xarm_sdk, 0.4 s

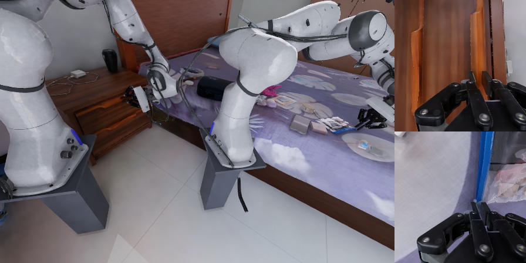R 2 -1085 378, 22 -2 -98, 97 11 21, 13. L 455 158 311, 30 88 -37, 30 28 91, 20. Camera -445 -26 814, 73 -24 -64, -22 -97 11
right.set_servo_cartesian([2.1, -1084.9, 378.0, 167.7, 2.4, 96.0])
right.set_gripper_position(120)
left.set_servo_cartesian([455.5, 157.8, 310.6, 112.3, -10.5, 157.1])
left.set_gripper_position(190)

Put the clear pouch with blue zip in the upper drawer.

right.set_servo_cartesian([2.8, -1082.4, 393.6, 168.3, 2.7, 96.1])
right.set_gripper_position(1)
left.set_servo_cartesian([387.1, 90.0, 310.8, 113.1, -10.6, 157.6])
left.set_gripper_position(1)
